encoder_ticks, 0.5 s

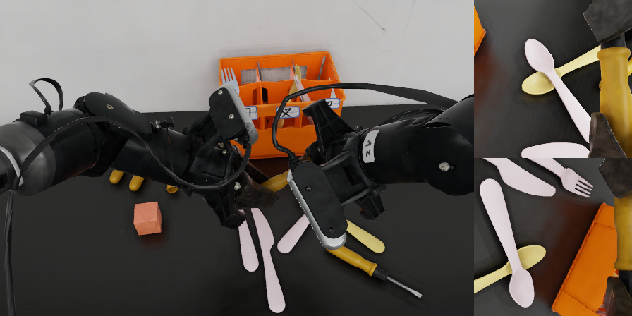R joints 37 92 -64 1 23 -93, 356 -42 155, 55 39 -74, 58 47 67, 14. L joints -20 99 -66 -63 47 90, 336 19 135, 13 -74 -66, -97 -24 8, 24. Camera 22 38 557, 66 2 -75, -1 -100 -4
2471,3094,1316,2055,2315,987,14,1815,3180,1293,1332,2583,3071,24

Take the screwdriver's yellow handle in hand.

2475,3092,1316,2047,2314,1002,0,1816,3182,1293,1330,2576,3076,0
